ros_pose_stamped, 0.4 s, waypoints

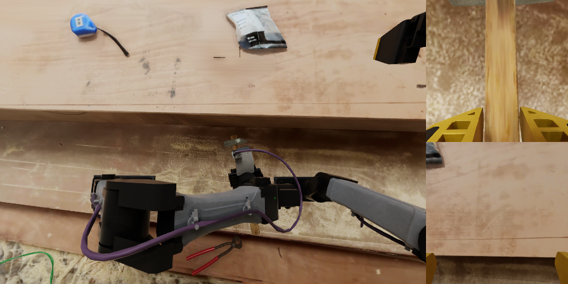R 278 -358 348, 47 -1 -88, 0 -100 1, 93. L 64 -95 32, 40 3 -92, 21 -98 6, 24. Camera 59 -3 616, 17 1 -98, 1 -100 -1
right_pose: {position: {x: 0.2779, y: -0.3578, z: 0.3484}, orientation: {x: 0.970, y: 0.002, z: 0.241, w: 0.006}}
right_gripper: {position: 0.0930}
left_pose: {position: {x: 0.0635, y: -0.0955, z: 0.0323}, orientation: {x: 0.973, y: 0.109, z: 0.204, w: 0.006}}
left_gripper: {position: 0.0239}

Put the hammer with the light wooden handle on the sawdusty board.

right_pose: {position: {x: 0.2779, y: -0.3577, z: 0.3485}, orientation: {x: 0.970, y: 0.002, z: 0.241, w: 0.006}}
left_pose: {position: {x: 0.0714, y: -0.0769, z: 0.0158}, orientation: {x: 0.970, y: 0.110, z: 0.216, w: -0.032}}
left_gripper: {position: 0.0000}
